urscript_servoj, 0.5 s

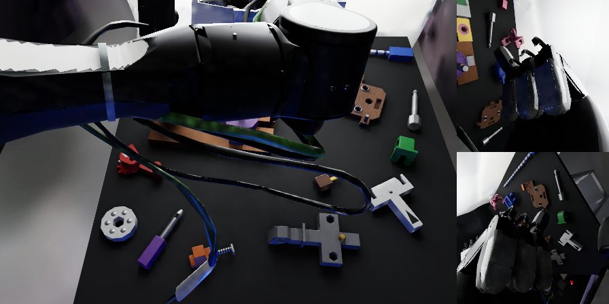R joints 5 -30 63 -132 47 16, 438 -319 183, 0 0 -100, -56 -83 0, 61, tips 39 115 69, 42 29 76, 23 74 4, 38 72 -9, 49 71 -26. L joints 12 -94 65 84 74 17, 489 54 142, 10 23 -97, 97 -22 5, 53, tips 32 -111 76, 33 -33 79, 17 -76 7, 31 -76 -4, 42 -80 -24. Camera 138 46 463, 56 0 -83, -4 -100 -3
servoj([0.0869, -0.5260, 1.0918, -2.3051, 0.8183, 0.2843]) # right
rq_move(88) # right
set_thumb([0.039, 0.115, 0.069]) # right
set_index([0.042, 0.029, 0.076]) # right
set_middle([0.023, 0.074, 0.004]) # right
set_ring([0.038, 0.072, -0.009]) # right
set_little([0.049, 0.071, -0.026]) # right
servoj([0.2100, -1.6405, 1.1396, 1.4662, 1.2914, 0.3033]) # left
rq_move(111) # left
set_thumb([0.032, -0.111, 0.076]) # left
set_index([0.033, -0.033, 0.079]) # left
set_middle([0.017, -0.076, 0.007]) # left
set_ring([0.031, -0.076, -0.004]) # left
set_little([0.042, -0.080, -0.024]) # left

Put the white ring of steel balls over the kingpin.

rq_move(76) # right
servoj([0.2373, -1.3305, 0.8576, 1.4796, 1.2805, 0.0352]) # left
rq_move(90) # left
set_thumb([0.032, -0.112, 0.076]) # left
set_index([0.033, -0.032, 0.079]) # left
